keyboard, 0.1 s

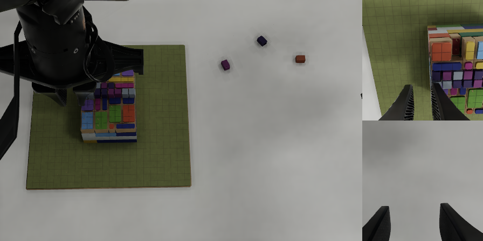R 256 531 270, -7 97 24, 96 1 28, 39. L -98 615 309, 0 100 -2, 100 0 3, 14. Camera 680, 4 91 41, 100 -4 0

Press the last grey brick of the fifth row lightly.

L> f1 x1
